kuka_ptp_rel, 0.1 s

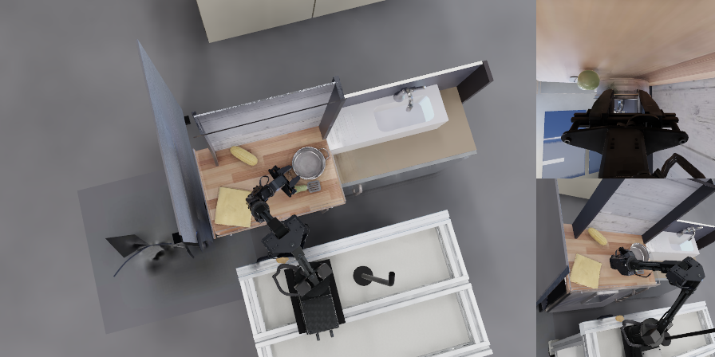R joints 25 25 37 -76 64 150, 306 -14 37, 37 -79 -49, 90 43 0, 34. Camera 107 96 1502, 14 -3 -99, -23 -97 0

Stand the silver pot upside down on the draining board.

PTP_REL {A1 -0.04, A2 -0.12, A3 -0.01, A4 -0.21, A5 -0.11, A6 -0.16}
GRIP(0.0)
